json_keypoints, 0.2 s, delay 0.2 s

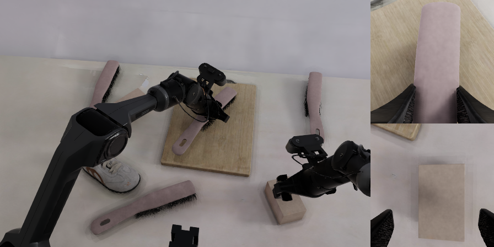R 260 -228 98, 25 29 -93, 37 -91 -18, 83. L 513 -16 63, 48 -31 -82, -56 -83 -1, 36. Camera -222 -38 885, 63 8 -77, 13 -99 0
{"right": {"points": [230.3, -262.1, 208.7, 240.6, -181.0, 106.9, 279.2, -274.6, 88.2]}, "left": {"points": [456.1, 21.8, 161.2, 497.6, -39.1, 62.5, 528.9, 7.2, 62.8]}}

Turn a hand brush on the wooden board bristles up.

{"right": {"points": [230.3, -262.0, 208.7, 240.6, -180.5, 107.1, 279.3, -274.6, 88.2]}, "left": {"points": [456.0, 21.0, 149.9, 507.2, -24.9, 51.0, 518.3, -8.2, 51.1]}}
